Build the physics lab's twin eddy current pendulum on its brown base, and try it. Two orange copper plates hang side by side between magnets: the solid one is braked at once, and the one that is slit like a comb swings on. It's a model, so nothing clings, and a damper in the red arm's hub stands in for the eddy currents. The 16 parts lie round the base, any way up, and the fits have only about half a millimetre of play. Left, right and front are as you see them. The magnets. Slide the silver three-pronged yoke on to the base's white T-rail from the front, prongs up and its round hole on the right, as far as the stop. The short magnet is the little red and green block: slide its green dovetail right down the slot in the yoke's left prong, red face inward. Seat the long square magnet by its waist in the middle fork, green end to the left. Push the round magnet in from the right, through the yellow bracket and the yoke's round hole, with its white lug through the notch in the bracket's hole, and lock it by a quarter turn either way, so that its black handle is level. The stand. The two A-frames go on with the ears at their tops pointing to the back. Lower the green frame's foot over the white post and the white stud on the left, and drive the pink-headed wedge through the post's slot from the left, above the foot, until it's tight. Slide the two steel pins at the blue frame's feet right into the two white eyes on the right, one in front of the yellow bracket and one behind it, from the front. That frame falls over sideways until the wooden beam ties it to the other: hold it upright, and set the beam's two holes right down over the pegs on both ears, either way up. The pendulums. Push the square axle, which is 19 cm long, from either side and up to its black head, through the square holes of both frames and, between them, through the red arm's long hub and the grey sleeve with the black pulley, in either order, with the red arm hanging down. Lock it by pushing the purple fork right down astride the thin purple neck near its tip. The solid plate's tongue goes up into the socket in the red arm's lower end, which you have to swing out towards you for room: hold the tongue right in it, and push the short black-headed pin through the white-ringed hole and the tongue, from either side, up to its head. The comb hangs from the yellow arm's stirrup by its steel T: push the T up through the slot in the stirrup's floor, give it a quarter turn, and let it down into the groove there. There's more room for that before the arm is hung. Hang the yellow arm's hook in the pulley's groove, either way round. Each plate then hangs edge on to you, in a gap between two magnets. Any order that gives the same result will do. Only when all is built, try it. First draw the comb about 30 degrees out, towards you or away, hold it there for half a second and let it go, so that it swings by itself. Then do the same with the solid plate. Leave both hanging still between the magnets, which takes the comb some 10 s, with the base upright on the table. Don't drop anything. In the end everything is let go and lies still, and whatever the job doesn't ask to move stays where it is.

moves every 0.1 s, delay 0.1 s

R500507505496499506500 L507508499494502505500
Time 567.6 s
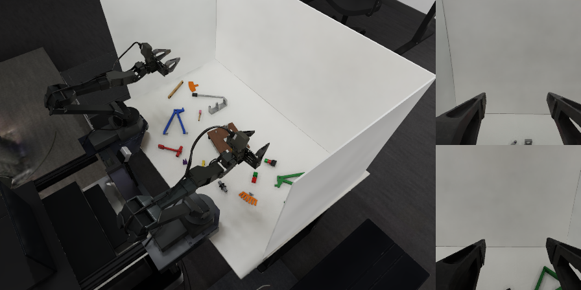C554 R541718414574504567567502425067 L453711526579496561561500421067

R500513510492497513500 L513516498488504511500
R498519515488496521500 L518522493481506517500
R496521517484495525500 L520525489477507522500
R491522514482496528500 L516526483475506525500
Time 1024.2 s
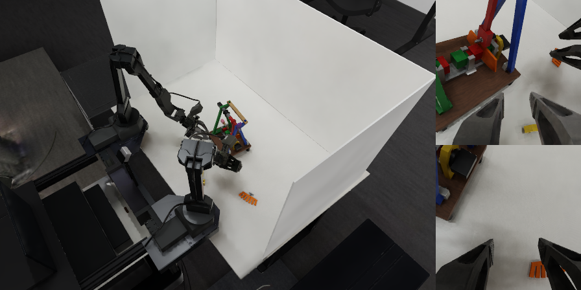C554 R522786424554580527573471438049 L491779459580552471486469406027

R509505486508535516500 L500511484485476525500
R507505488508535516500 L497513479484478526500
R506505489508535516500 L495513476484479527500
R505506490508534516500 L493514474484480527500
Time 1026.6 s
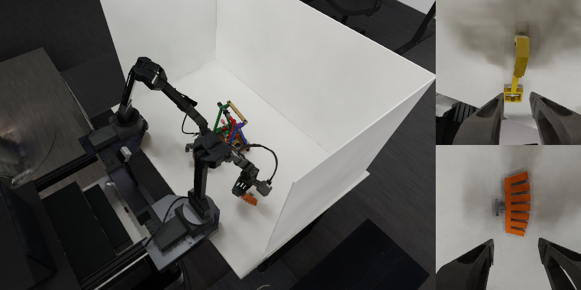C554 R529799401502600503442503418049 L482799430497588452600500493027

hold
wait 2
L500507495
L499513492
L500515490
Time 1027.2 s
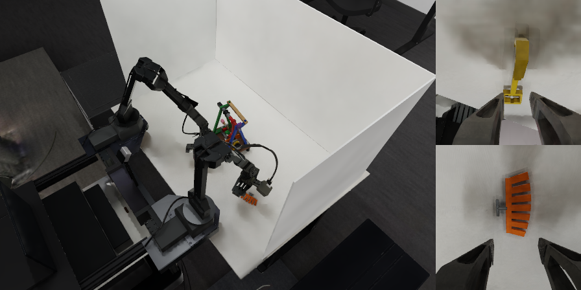C554 R530799401502600503442503418049 L482800431497588453600500494027

L499513489
L499510490
L499508491
L499507492
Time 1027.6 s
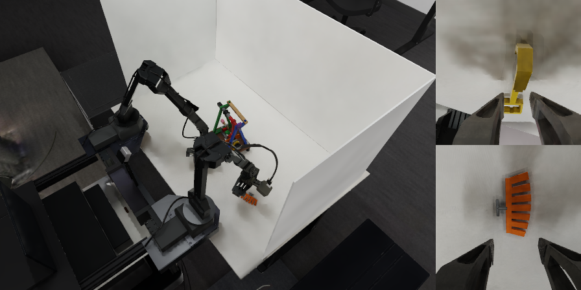C554 R530799401502600503442503418049 L482804428497588453600501495027

L499507492
L499507493
L499507493
L500504494
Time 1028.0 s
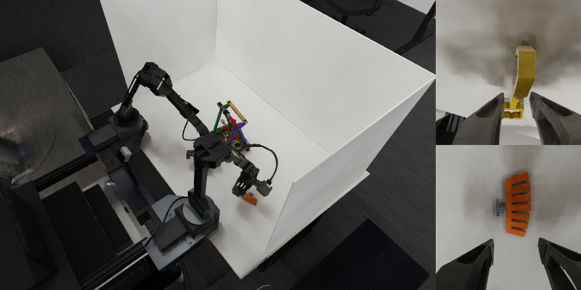C554 R530799401502600503442503418049 L482807427497588453600501495027

L499501495
L499500496
L498500497
L499500497
L498499497
L499499498
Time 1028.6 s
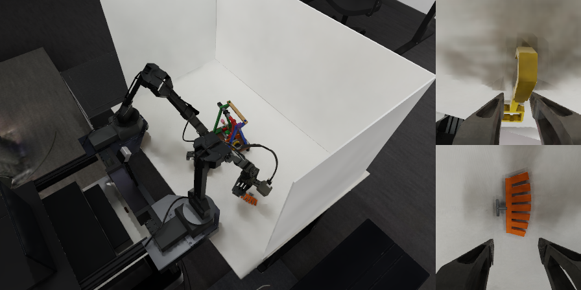C554 R530799401502600503442503418049 L482808426497588452600500495027

hold
hold
hold
L499500499500500500473
L500500500500500500473
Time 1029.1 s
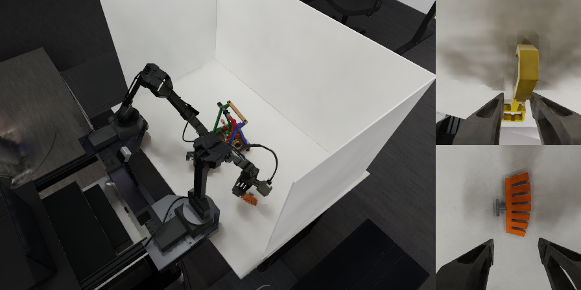C554 R530799401502600503442503418049 L482808425497588453600500494020

L500500500500500500486
L500500500500500500494
L500500500500500500494
L500500500500500500494
L500493500
L500487500
L501475500
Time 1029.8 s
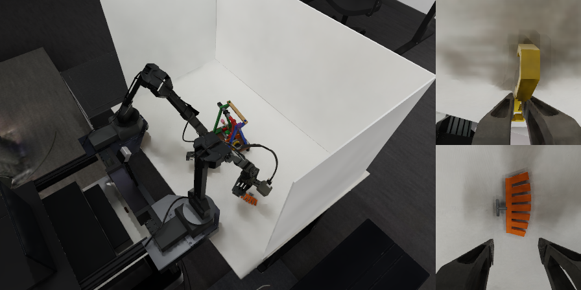C554 R530799401502600503442503418049 L482807425497588453600500494007

L501466500
L501474500
L501486500
L500494500
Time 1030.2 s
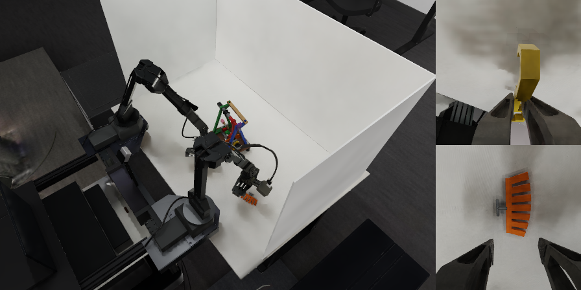C554 R530799401502600503442503418049 L482800426497588453600500494007

L500496500
L501495500
L501495499
L500497499
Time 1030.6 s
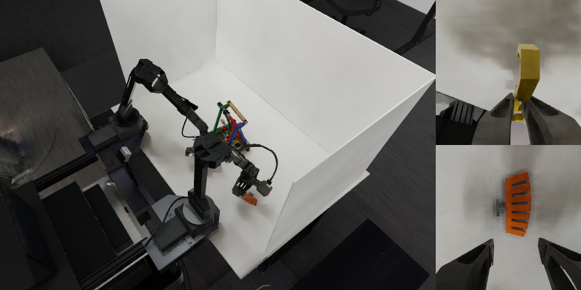C554 R530799401502600503442503418049 L482799426497588453600500494007

hold
hold
hold
hold
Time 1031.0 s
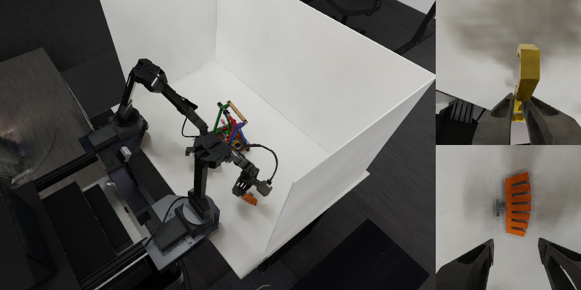C554 R530799401502600503442503418049 L482798425497588452600500494007

hold
R499509500
R499516500
R499520499
R497518497
R496515496
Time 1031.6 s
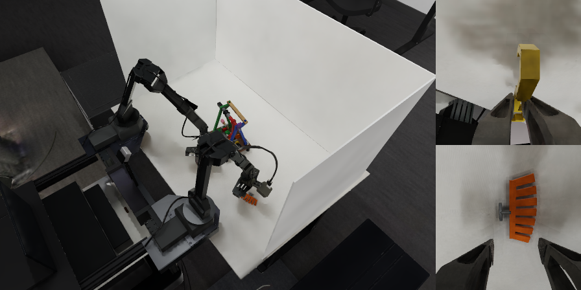C554 R530803402503600504443505418049 L482798425497588452600500494007

R496513496
R496512496
R496512496
R496512496
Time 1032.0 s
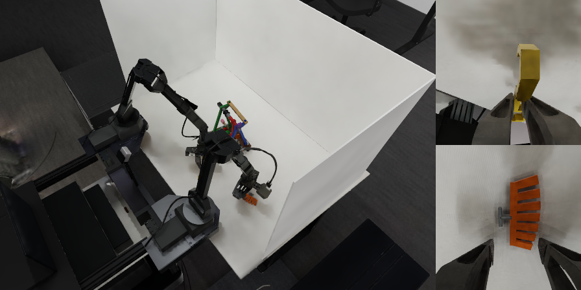C554 R531807402503600504443505418049 L482798425497588452600500494007

R496512496
R496509496
R496506496
R496503496
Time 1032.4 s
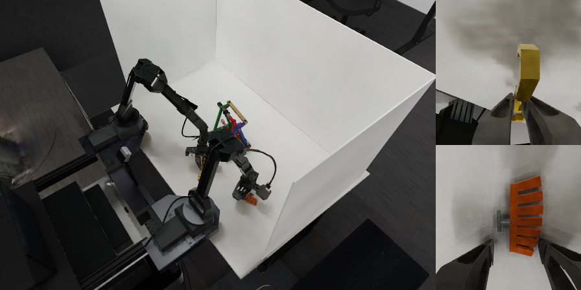C554 R530809402503600504443505418049 L482798425497588452600500494007

R496503496
R496503496
R496503496
R496503496
R496503496
R496503496
R496503496
R496503496
R496503496
R496503496
R496503496
R496503496
R496503496
R496503496
R496503496
R496503496
R496503496
R496503496
R496503496499502501460
R496503496499502501460
R496503496499501501463
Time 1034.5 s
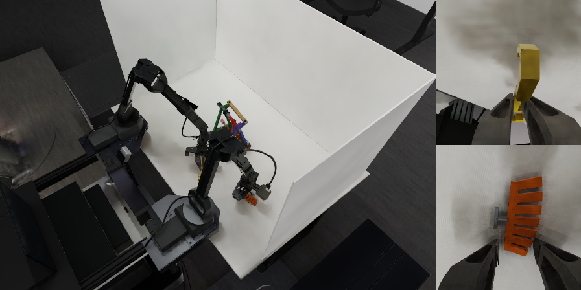C554 R531809402503600504443505418035 L482798425497588452600500494007

R496503496499500501468
R496503496499500501468
R496503496499500501468
R496496496
R496490496
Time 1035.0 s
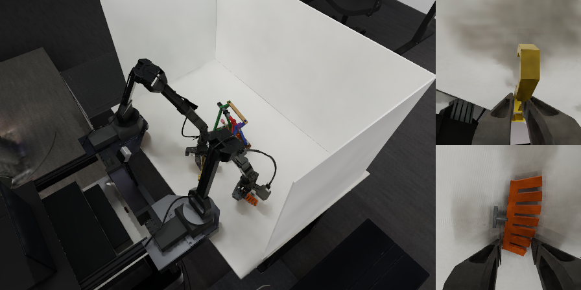C554 R530809402503600504442505419032 L482798425497588452600500494007

R497478497
R500468500
R500476500
R499488500
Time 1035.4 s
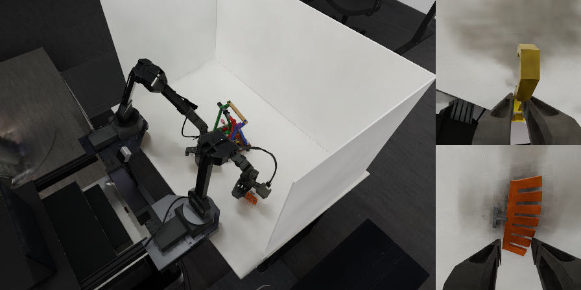C554 R529803401502600503442503419032 L482798425497588452600500494007

R500496501
R500498501
R500498501
hold
hold
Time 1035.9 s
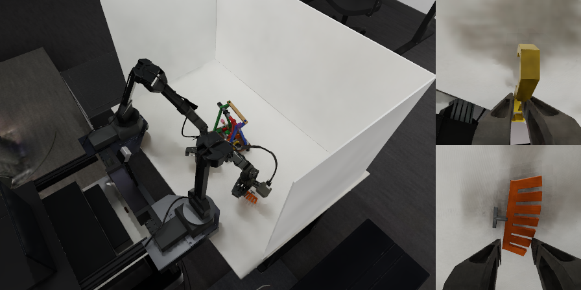C554 R529801401502600503442504419032 L482798425497588452600500494007

hold
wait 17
R497496507503500498490 L501491505502502500494
R492491515507500495490 L501483509505505500494
R487487525512498492490 L504468519512509500494
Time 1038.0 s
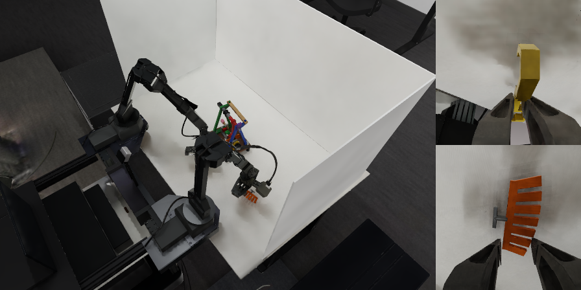C554 R529800402504600505442506419032 L481797426496589454600501492007

R482485531514496490490 L506458526518511500494
R482484534516493488490 L507451532525512498494
R481484534516491488490 L507449536530513497494
R481484534517490488490 L507446537533512495494
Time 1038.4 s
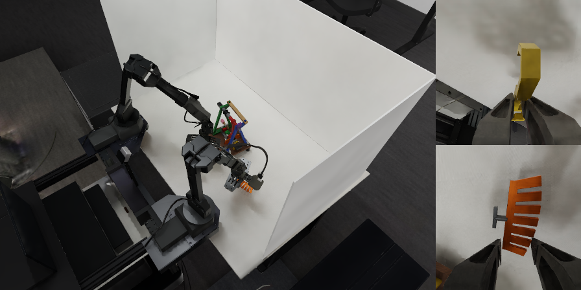C554 R523795412515596522448527419032 L482784436490597476598505482007

R481485533516489489490 L508445538534510494494
R481484533516488490490 L508444537535507491494
R480483532517488490490 L508443537535505490494
R479482533517488490490 L507441536535504488494
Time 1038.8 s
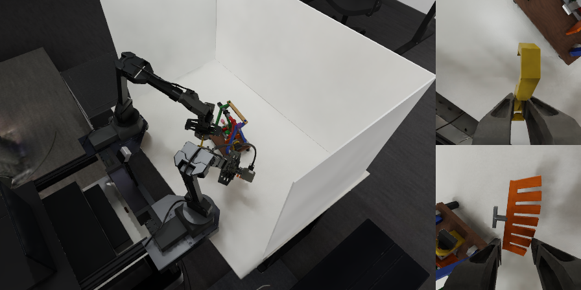C554 R517789423523587543463549421032 L484765449496598518596509475007

R479481533518488491490 L507441536535502488494
R478479533518489491490 L506440536535501487494
R477477532519489492490 L505439535534499486494
R475475532520490492490 L504441532533498486494
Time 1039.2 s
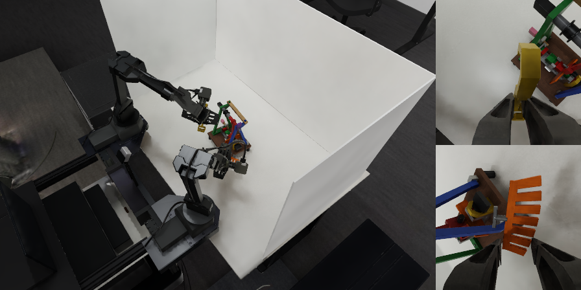C554 R510782435524573564479569430032 L484746462508582556597507475007

R474474532520491493490 L503442529531498486494
R473473532520491493490 L502451523526498489494
R473473532520492493490 L501460518521498491494
R473473532520494493490 L502476510512499494494
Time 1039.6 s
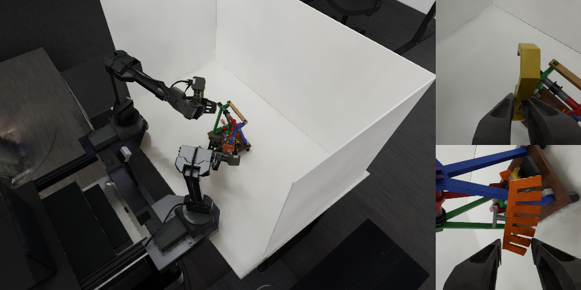C554 R501772446522552582491585448032 L484728471516557580598502479007

R472473533519495494490 L502487504506500497494
R473470535520496494490 L503494501502500498494
R473471536520496493490 L502496500
R472472536520497492490 L502497500
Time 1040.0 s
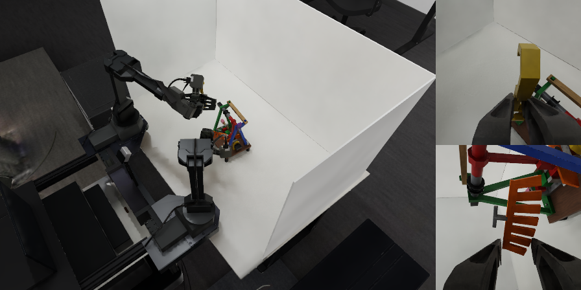C554 R492763456520531593499595469032 L484724473517551584598501480007

R471472537519498492490 L502497500
R472474535518499492490 L502497499
R474476533517500492490 L502498499
R480479523513500494490
